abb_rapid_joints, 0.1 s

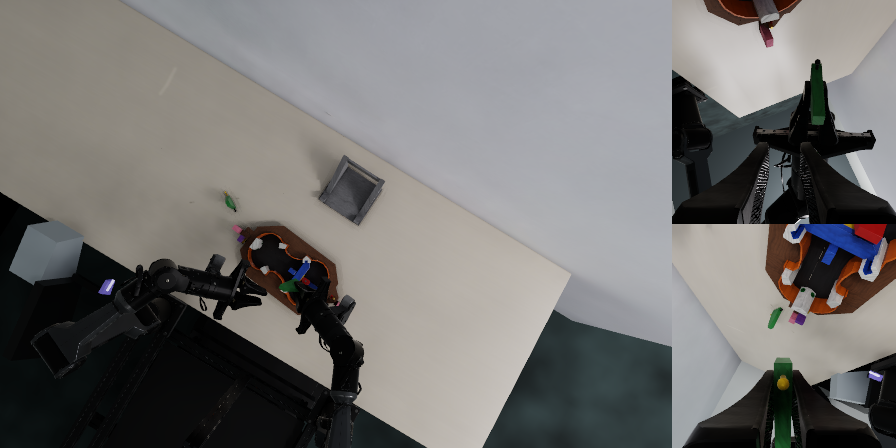R joints 22 85 -59 59 46 63, 286 -33 226, 22 77 -59, -91 -5 -41, 11. L joints -23 73 -56 -58 54 -75, 228 39 284, 19 -81 -55, 93 -3 37, 24. Camera 399 -84 1314, 7 5 -100, 50 -86 -1
T_ROB_R: MoveAbsJ [22.2,85.4,-58.6,59.0,45.8,62.5], vmax, fine, tool0;
T_ROB_R: g_MoveTo 10.6;
T_ROB_L: MoveAbsJ [-23.4,73.1,-56.1,-58.5,53.8,-74.6], vmax, fine, tool0;
T_ROB_L: g_MoveTo 24.0;

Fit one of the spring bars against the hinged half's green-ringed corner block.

T_ROB_R: MoveAbsJ [20.2,88.9,-63.3,51.6,44.8,67.7], vmax, fine, tool0;
T_ROB_R: g_MoveTo 0.0;
T_ROB_L: MoveAbsJ [-26.0,79.2,-63.8,-50.1,52.0,-81.8], vmax, fine, tool0;
T_ROB_L: g_MoveTo 24.3;
